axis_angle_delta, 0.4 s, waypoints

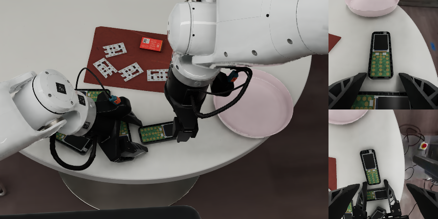R 429 -123 121, 0 8 -100, -100 2 0, 73. L 451 -70 13, 12 -69 -71, -99 -16 0, 52. Camera -1 -16 853, 52 -11 -85, -7 -99 8

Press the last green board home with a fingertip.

right position: 0.0 0.0 0.0; rotation: 0.15 -0.03 -0.99 0.7; gripper: 7.3
left position: 0.4 -0.4 1.8; rotation: 0.91 -0.16 0.38 0.2; gripper: 1.1
